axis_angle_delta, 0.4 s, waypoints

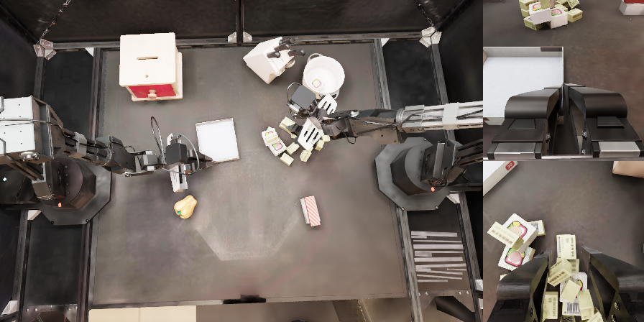R 150 -139 57, 33 49 -81, 81 -58 -1, 33. L 54 95 27, 10 -90 -43, -99 -11 1, 1. Camera -146 15 917, 22 -1 -98, -4 -100 0

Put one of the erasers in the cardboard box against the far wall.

right position: 0.6 0.4 -2.1; rotation: -0.97 0.18 -0.17 3.4; gripper: 3.2
left position: 0.0 0.0 0.0; gripper: 0.0
